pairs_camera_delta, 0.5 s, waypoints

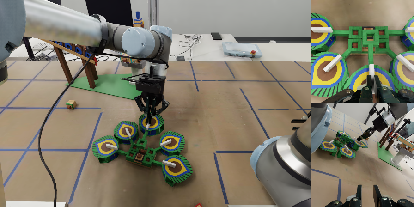R 435 66 536, -90 2 44, 13 -94 32, 20. L -22 62 656, -13 94 32, -95 -21 23, 7. Camera 587, -1 -75 -67

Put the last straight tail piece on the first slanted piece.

R: position x=+0 y=+0 z=+0 grip=+1 | L: position x=+3 y=+5 z=+6 rotation rx=+0.5 ry=+0.4 rz=+0.3 grip=-6
